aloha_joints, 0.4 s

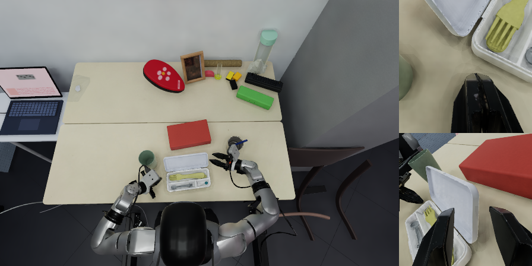R joints -40 -60 49 21 78 8 55, 316 -102 87, 33 92 -21, 80 -40 -45, 34. L joints -2 59 -9 -29 -30 41 -34, 230 140 22, 43 -56 -71, -79 -62 0, 0. Camera 73 -30 1009, 36 -1 -93, 1 -100 1
[-0.035, 1.037, -0.160, -0.512, -0.526, 0.713, -0.599, 0.00, -0.697, -1.050, 0.857, 0.362, 1.366, 0.134, 0.958, 0.41]

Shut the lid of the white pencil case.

[-0.035, 1.038, -0.160, -0.510, -0.529, 0.712, -0.600, 0.00, -0.746, -0.959, 0.890, 0.349, 1.284, 0.098, 0.873, 0.42]
